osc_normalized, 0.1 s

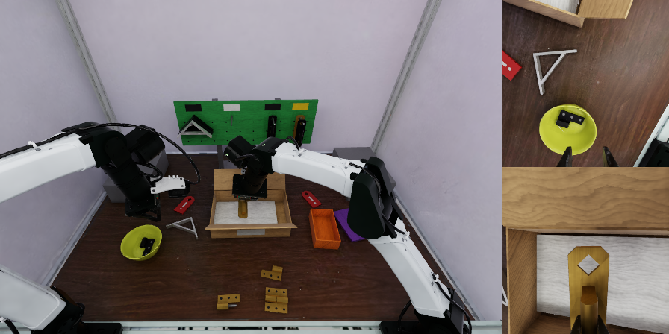R 357 21 109, 29 23 -93, 6 -97 -22, 11. L 228 243 189, 8 -17 -98, -95 -32 -2, 24. Camera -162 2 664, 77 0 -63, 0 -100 0

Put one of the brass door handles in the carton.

[0.001, -0.002, -0.049, 0.000, 0.000, 0.000, 1.00, 0.000, 0.000, 0.000, 0.000, 0.000, 0.000, 0.49]
